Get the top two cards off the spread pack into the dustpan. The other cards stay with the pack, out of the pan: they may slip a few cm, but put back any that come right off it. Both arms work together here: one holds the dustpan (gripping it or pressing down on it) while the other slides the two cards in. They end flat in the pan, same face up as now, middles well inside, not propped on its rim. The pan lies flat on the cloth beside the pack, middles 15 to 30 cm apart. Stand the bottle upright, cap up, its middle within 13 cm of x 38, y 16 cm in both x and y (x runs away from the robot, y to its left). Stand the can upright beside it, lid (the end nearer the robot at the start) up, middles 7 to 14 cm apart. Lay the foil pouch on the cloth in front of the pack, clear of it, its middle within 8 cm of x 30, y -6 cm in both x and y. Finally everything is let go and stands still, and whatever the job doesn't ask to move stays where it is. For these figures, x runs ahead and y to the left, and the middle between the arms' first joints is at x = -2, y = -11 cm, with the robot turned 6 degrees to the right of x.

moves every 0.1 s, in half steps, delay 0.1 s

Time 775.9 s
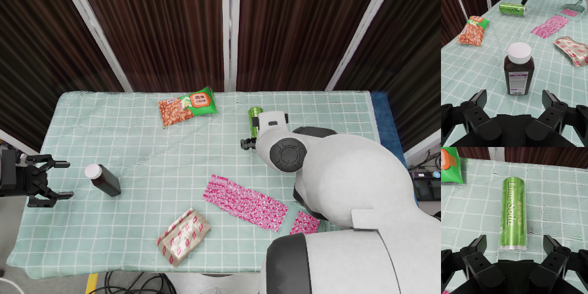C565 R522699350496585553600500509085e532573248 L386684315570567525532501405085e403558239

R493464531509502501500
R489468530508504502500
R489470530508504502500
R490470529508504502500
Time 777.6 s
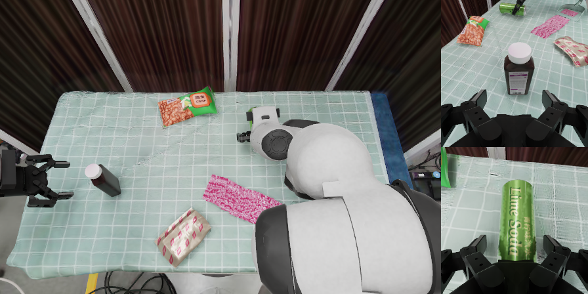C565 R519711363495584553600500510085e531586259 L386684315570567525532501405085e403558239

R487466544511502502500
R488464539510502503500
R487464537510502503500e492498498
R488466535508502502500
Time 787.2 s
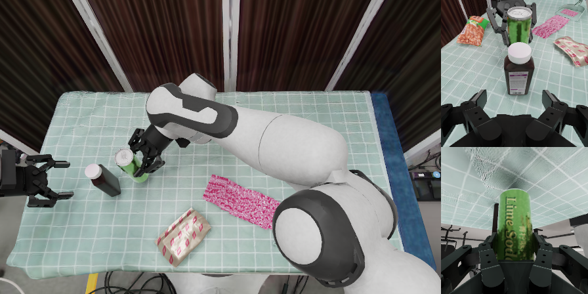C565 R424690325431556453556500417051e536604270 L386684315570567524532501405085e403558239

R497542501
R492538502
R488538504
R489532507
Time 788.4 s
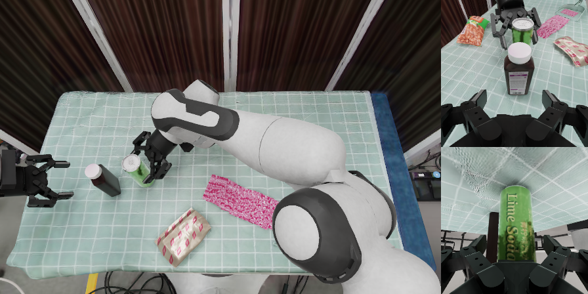C565 R426695324432555452557499418085e537606270 L386684315570567524532501405085e403558239

R488518509
R488518509
R488518509
R488518509
R488518509
R489518507
R503506514
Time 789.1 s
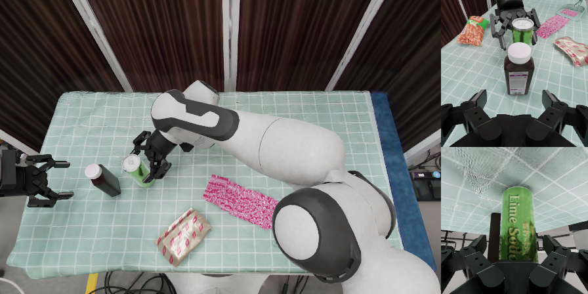C565 R426696324431555453556500417085e537607271 L386684315570567524532501405085e403558239

R518492520
R532478529
R543468529
R560454532501496494500
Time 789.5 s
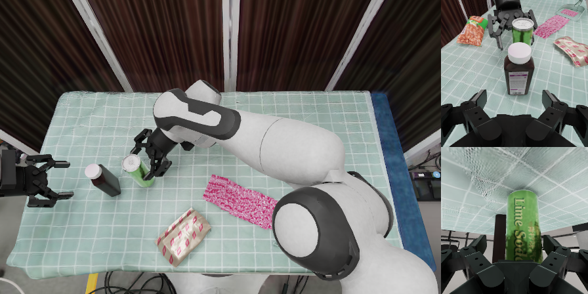C565 R426696327430555455554501416085e537608271 L386684315570567524532501405085e403558239

R574442533503494490500
R581426533509494482500
R583416529513494471500
R578410522515496464500
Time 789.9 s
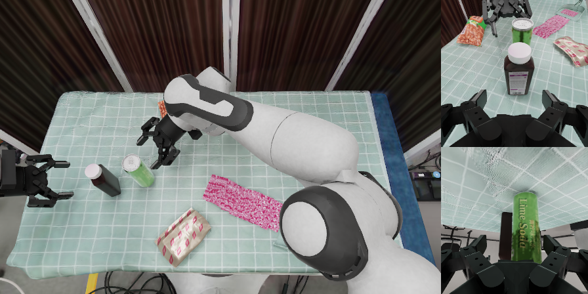C565 R433689334430556456554503416085e539606270 L386684315570567524532501405085e403558239

R572406516515496460500
R563416508514496462500
R559430503512496465500
R546458497508498472500
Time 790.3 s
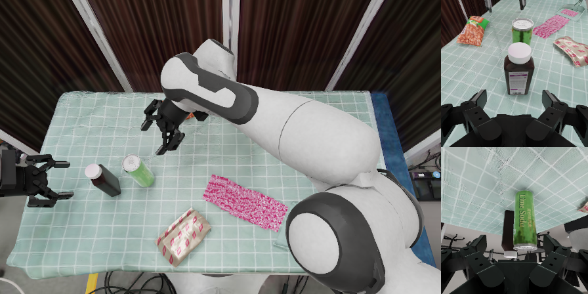C565 R440676339437567461555503417085e540597267 L386684315570567524532501405085e403558239

R537484492503498476500
R529500487500498481500
R525508485499498483500
R523508486499498486500
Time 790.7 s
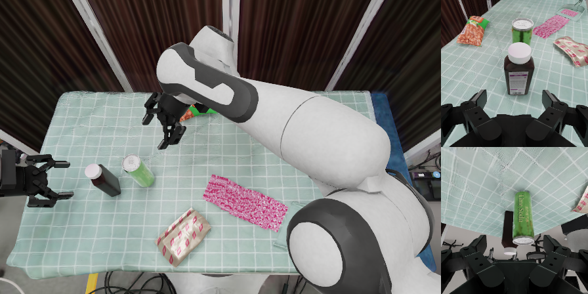C565 R442671340440570462556503417085e540593265 L386684315570567524532501405085e403558239

R522504487499498486500
R522504487499498486500
R522504487499498486500
R522504487499500486500
R522504487499500486500
R519500488498500487500
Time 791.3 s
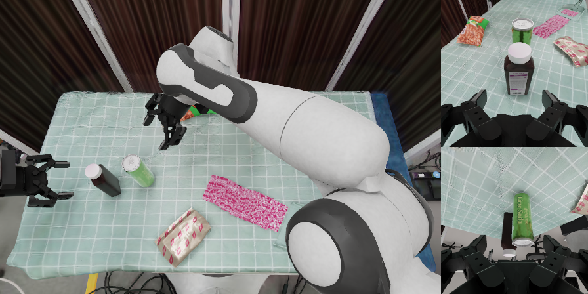C565 R443672340441571462556502417085e539593265 L386684315570567524532501405085e403558239

R519498488500498488500
R517498487500498488500
R516498489500498488500
R516496489499500490500
R518496490499500490500
R518496490499500490500
R518496490499500490500
R518496490499500490500
R516496489499500490500
R515496490501500491500
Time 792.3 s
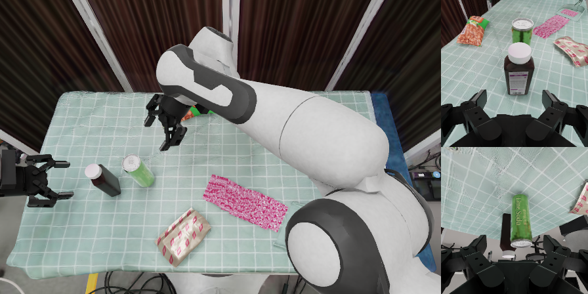C565 R443673339442572462556500417085e539593265 L386684315570567524532501405085e403558239

R510496492501498494500
R508500491501498494500
R507502492
R507502492
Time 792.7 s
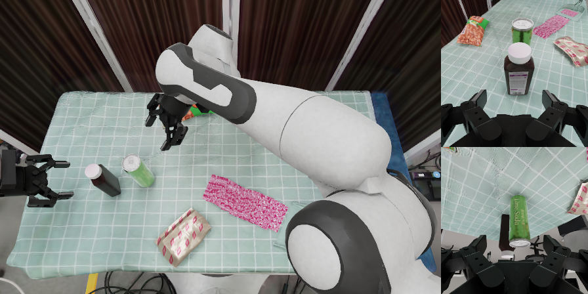C565 R444672339443573462556500417085e539592264 L386684315570567524532501405085e403558239

R506502494
R506502494
R506500494
R506500494
R506500494
R506500494
R506500494
R504500493
R503500495
R502500497
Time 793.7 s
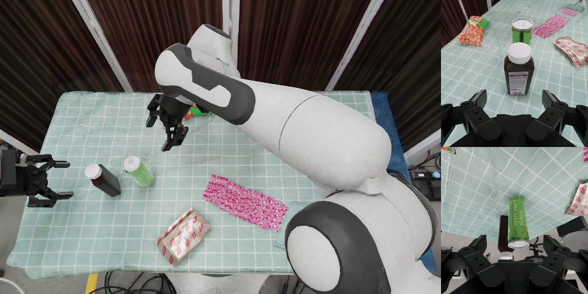C565 R445672339445574462556499417085e539592264 L386684315570567524532501405085e403558239

hold
hold
hold
hold
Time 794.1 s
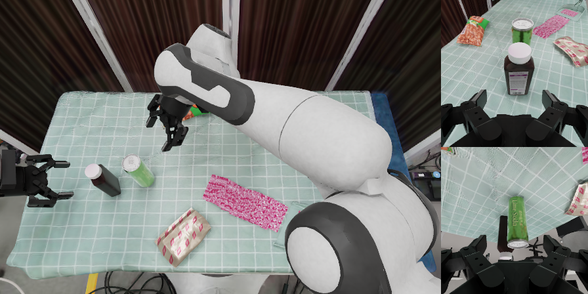C565 R445672338445574462556499417085e539591263 L386684315570567524532501405085e403558239

done
